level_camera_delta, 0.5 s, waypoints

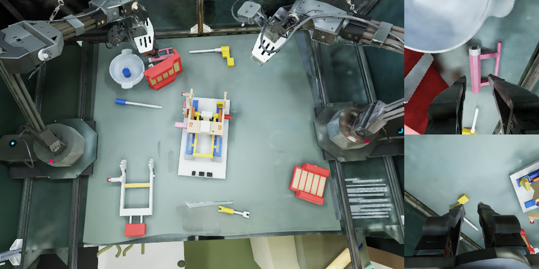R 165 688 429, -21 97 13, -57 -1 -82, 16. L -174 813 524, 12 99 -5, -20 8 98, 29. Camera 861, -1 97 26, 100 1 0

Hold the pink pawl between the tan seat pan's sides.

R500500500500500500499 L505531500500500500501
